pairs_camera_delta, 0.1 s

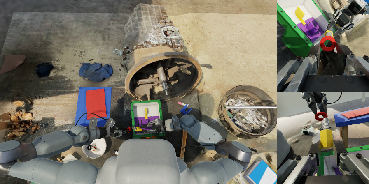R 9 233 1353, -98 16 13, -7 -85 52, 24. L -68 228 1308, 82 2 57, 55 29 -79, 32. Camera 1583, -1 -38 -93

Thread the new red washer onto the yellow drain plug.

R: grip=-24 | L: position x=+5 y=-4 z=+0 rotation rx=+0.0 ry=+0.2 rz=+0.0 grip=-13
